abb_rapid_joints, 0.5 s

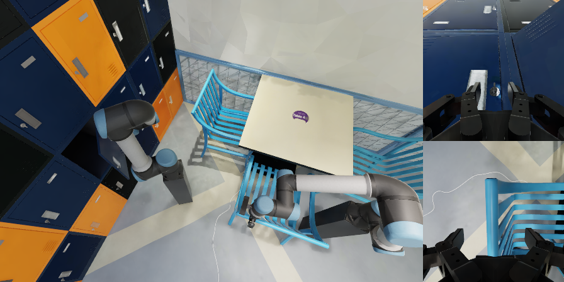R joints -157 -60 84 -114 -90 10, -180 52 127, 0 0 -100, 99 -10 0, 85. L joints -75 -80 139 -172 -68 141, 206 1078 85, 5 53 -85, -100 10 0, 40. Camera -404 227 1270, 48 12 -87, 25 -97 0
T_ROB_R: MoveAbsJ [-157.1,-59.8,84.3,-114.5,-89.8,9.8], vmax, fine, tool0;
T_ROB_R: g_MoveTo 84.8;
T_ROB_L: MoveAbsJ [-75.1,-80.5,138.7,-172.3,-68.4,140.7], vmax, fine, tool0;
T_ROB_L: g_MoveTo 40.0;

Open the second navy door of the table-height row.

T_ROB_R: g_MoveTo 84.9;
T_ROB_L: MoveAbsJ [-73.9,-77.2,137.8,-175.0,-68.9,141.9], vmax, fine, tool0;
T_ROB_L: g_MoveTo 28.1;
